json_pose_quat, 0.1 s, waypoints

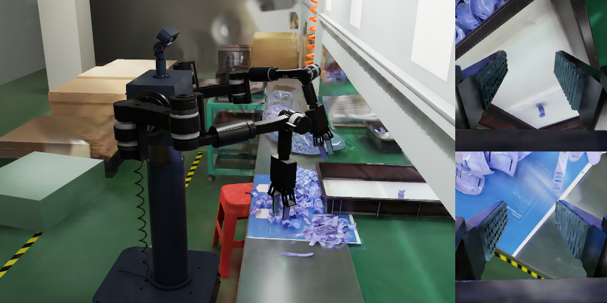R 528 -263 81, -1 0 -100, 62 -78 -1, 48. L 710 179 150, 33 -10 -94, 49 87 8, 48. Base. Camera 544 -1767 856, -13 93 -34, 99 13 0
{"right": {"position": [0.528, -0.263, 0.081], "rotation": [0.004, -0.944, -0.330, 0.006], "gripper": 0.048}, "left": {"position": [0.710, 0.179, 0.150], "rotation": [0.176, 0.259, 0.950, -0.007], "gripper": 0.048}, "base": [0.000, 0.000, 0.000]}

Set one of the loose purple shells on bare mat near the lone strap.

{"right": {"position": [0.430, -0.129, 0.062], "rotation": [0.019, -0.899, -0.438, 0.002], "gripper": 0.049}, "left": {"position": [0.710, 0.180, 0.150], "rotation": [0.176, 0.258, 0.950, -0.008], "gripper": 0.050}, "base": [0.000, 0.000, 0.007]}
